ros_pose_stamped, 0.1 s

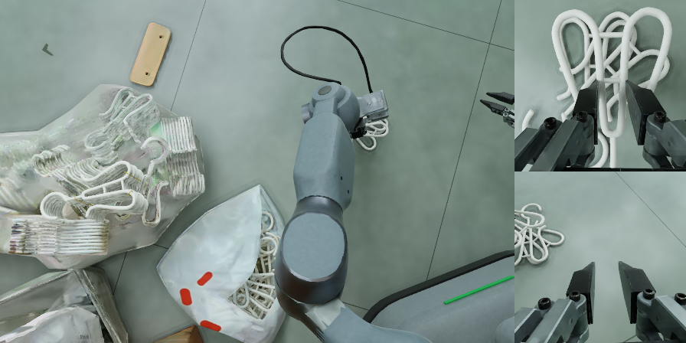R 410 -211 189, 68 35 -64, 45 -89 -1, 22. L 478 47 76, -6 -41 -91, -99 13 1, 22. Camera 394 368 1111, 6 -3 -100, -38 -93 0
right_pose: {position: {x: 0.4096, y: -0.2108, z: 0.1890}, orientation: {x: -0.881, y: -0.210, z: -0.412, w: 0.101}}
right_gripper: {position: 0.0217}
left_pose: {position: {x: 0.4781, y: 0.0467, z: 0.0756}, orientation: {x: 0.644, y: -0.736, z: 0.137, w: 0.160}}
left_gripper: {position: 0.0216}

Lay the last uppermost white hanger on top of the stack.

right_pose: {position: {x: 0.4095, y: -0.2108, z: 0.1887}, orientation: {x: -0.881, y: -0.210, z: -0.412, w: 0.101}}
right_gripper: {position: 0.0219}
left_pose: {position: {x: 0.4946, y: 0.0362, z: 0.0512}, orientation: {x: 0.625, y: -0.753, z: 0.131, w: 0.159}}
left_gripper: {position: 0.0108}
